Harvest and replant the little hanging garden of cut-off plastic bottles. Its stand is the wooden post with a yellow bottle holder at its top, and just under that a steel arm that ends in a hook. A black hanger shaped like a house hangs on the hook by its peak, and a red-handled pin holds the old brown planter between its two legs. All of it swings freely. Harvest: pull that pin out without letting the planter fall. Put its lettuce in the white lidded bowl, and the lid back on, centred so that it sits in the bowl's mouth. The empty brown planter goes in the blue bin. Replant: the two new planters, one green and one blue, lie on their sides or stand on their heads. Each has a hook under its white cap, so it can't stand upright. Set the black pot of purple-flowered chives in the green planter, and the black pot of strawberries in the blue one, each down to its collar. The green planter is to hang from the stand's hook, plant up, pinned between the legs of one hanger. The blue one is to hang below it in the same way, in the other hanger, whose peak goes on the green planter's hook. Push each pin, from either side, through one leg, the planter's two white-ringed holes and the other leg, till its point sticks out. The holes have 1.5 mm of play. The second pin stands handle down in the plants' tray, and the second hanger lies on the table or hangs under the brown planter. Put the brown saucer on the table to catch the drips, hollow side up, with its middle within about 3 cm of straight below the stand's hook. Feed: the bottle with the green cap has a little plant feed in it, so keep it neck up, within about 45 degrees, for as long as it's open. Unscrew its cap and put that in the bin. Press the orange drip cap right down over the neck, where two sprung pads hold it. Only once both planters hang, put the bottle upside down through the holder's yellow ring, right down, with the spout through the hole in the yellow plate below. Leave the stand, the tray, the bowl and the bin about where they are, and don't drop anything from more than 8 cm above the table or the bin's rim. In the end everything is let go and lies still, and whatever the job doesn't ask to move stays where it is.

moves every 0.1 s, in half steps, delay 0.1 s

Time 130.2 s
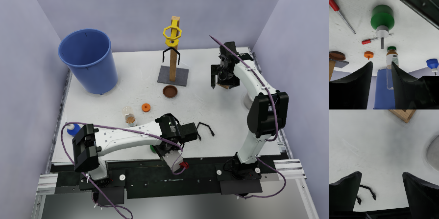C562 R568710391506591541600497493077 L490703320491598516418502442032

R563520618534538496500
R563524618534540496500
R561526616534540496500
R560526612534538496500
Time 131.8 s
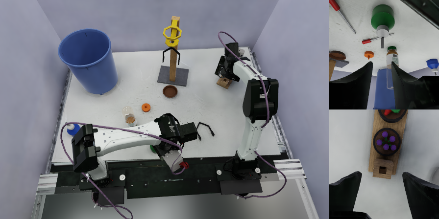C562 R581724418524579556591501459077 L490703320492598516418503442032

R530500538512514495500
R528498534510512495500
R526496534510510497500
R524494531510510497500
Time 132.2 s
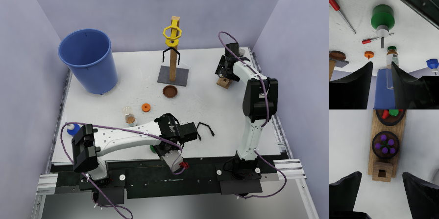C562 R581725419526578557590501457077 L490703320492598516418503442032

R524496531510510497500
R523498525508508496500
R517498517506506496500
R510498509
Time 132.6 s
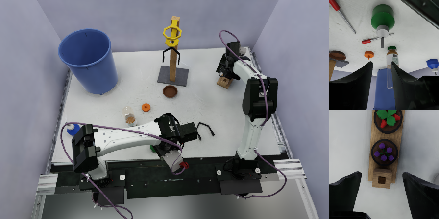C562 R584725423529576558589502454077 L490703320492598516418503442032

R502496504
R498496502
hold
hold
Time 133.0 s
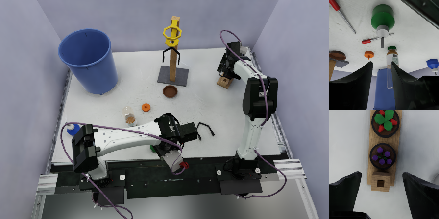C562 R585725424530575559588502453077 L490703320492598516418503442032

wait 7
R503516510 L496520502
R509526519 L492536504
R514536527 L488548505
R515536523 L492540506
R517532519 L498530508
R515522519 L499524510
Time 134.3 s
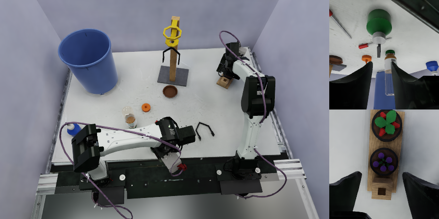C562 R586730426531576558588501452077 L488709319490598516418501442032

R513516521 L497524510
R511518521 L497522510
R511520517 L495520510
R509522515 L493520512
